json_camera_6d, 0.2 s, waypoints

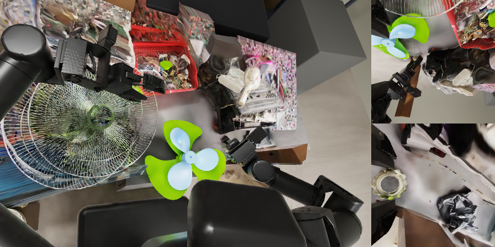R 209 113 1054, 0 3 100, 63 78 -2, 52. L -95 -86 684, 61 23 76, 79 -17 -59, 68. Camera 923, 35 -31 -88
{"right": {"position": [0.209, 0.113, 1.054], "rotation": [0.780, -0.626, 0.022, 0.626, 0.779, -0.024], "gripper": 0.052}, "left": {"position": [-0.095, -0.086, 0.684], "rotation": [0.006, -0.958, 0.287, 0.791, -0.171, -0.588], "gripper": 0.068}}

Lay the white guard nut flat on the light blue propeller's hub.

{"right": {"position": [0.211, 0.108, 1.023], "rotation": [0.784, -0.621, 0.017, 0.621, 0.783, -0.027], "gripper": 0.045}, "left": {"position": [-0.095, -0.086, 0.684], "rotation": [0.005, -0.957, 0.289, 0.790, -0.173, -0.588], "gripper": 0.068}}
